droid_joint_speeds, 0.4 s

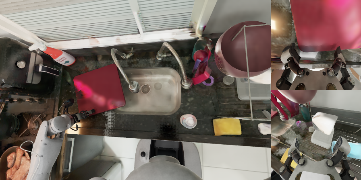R joints -95 -70 148 -117 -15 -47 72, 359 -448 176, 89 37 -27, 37 -93 -3, 121. L joints 150 -19 -143 -106 -9 17 -59, 293 503 21, 25 -12 -96, 36 -91 20, 118. Camera 313 -9 879, 15 22 -96, 2 -98 -22

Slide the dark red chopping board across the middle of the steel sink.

[0.00, 0.00, 0.00, 0.00, 0.00, 0.00, 0.00, 0.00, 0.00, -0.02, 0.00, -0.11, -0.03, 0.18, 0.01, 0.02]
